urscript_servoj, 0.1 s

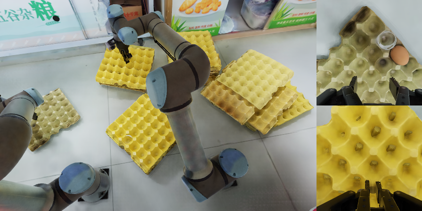R joints 114 -47 57 -100 -91 83, 654 123 137, -1 0 -100, 86 52 -1, 14. L joints 122 -90 126 -135 -98 41, 337 627 110, 20 -4 -98, 16 99 0, 62. Camera -143 -6 962, 50 -3 -87, -9 -100 -1
servoj([1.9823, -0.8227, 0.9974, -1.7409, -1.5801, 1.4527]) # right
rq_move(214) # right
servoj([2.1305, -1.5674, 2.1950, -2.3574, -1.7183, 0.7154]) # left
rq_move(75) # left

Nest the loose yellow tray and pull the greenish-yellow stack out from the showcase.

servoj([2.0038, -0.8213, 0.9872, -1.7346, -1.5780, 1.4734]) # right
rq_move(216) # right
rq_move(74) # left
